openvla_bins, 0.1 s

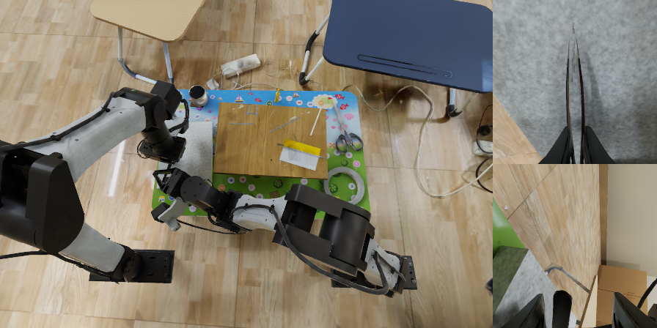R -223 38 678, -84 -31 44, -29 -42 -86, 45. L -210 -12 710, -2 42 91, 97 24 -9, 9. Camera 715, -1 -31 -95

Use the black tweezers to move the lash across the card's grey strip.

128 128 128 128 128 128 119 128 128 128 128 128 128 20
